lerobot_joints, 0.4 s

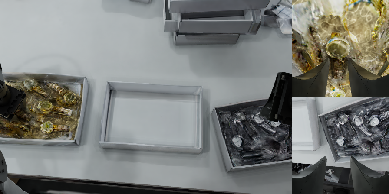R joints -17 80 80 -64 -19 -9, 292 -269 204, 48 19 -85, -1 -97 -22, 41. L joints 27 101 65 -43 -10 -44, 287 383 35, 9 24 -97, 95 -31 1, 31. Camera -2 -16 861, 42 5 -91, 11 -99 0
{"right_j1.pos": -17.4, "right_j2.pos": 80.2, "right_j3.pos": 79.6, "right_j4.pos": -64.1, "right_j5.pos": -19.4, "right_j6.pos": -9.2, "right_grip.pos": 47, "left_j1.pos": 27.1, "left_j2.pos": 100.8, "left_j3.pos": 65.2, "left_j4.pos": -43.5, "left_j5.pos": -9.9, "left_j6.pos": -43.9, "left_grip.pos": 36}

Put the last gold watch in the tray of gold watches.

{"right_j1.pos": -17.4, "right_j2.pos": 80.2, "right_j3.pos": 79.6, "right_j4.pos": -64.1, "right_j5.pos": -19.4, "right_j6.pos": -9.2, "right_grip.pos": 46, "left_j1.pos": 27.7, "left_j2.pos": 100.8, "left_j3.pos": 65.2, "left_j4.pos": -43.0, "left_j5.pos": -12.6, "left_j6.pos": -44.9, "left_grip.pos": 29}
